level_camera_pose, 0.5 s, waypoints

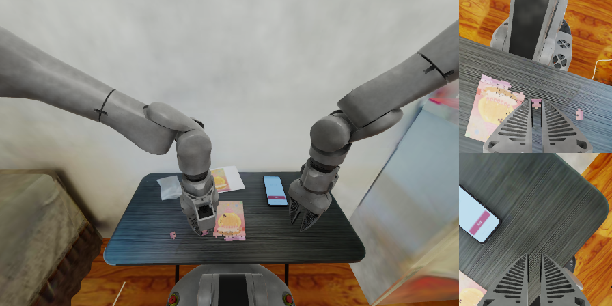R 223 517 336, 0 100 0, 65 0 -76, 23. L -72 540 326, 1 100 1, -95 1 -32, 17. Base. Camera 575, 1 59 81, 100 -1 0
R556629334500600500565500424023 L482635332501600501405501468017 B500500500

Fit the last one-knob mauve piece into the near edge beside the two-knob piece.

R556629334500600500564500423024 L497637330500600500400500499016
